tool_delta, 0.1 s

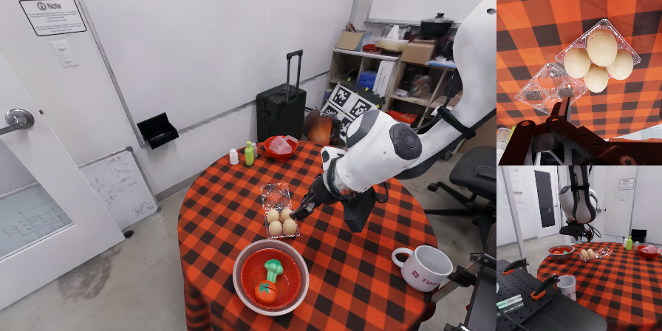R 125 517 436, -40 86 31, -63 -1 -78, 83. Camera 674, -3 63 78, 100 5 0

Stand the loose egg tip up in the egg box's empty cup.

R502500494500501499501
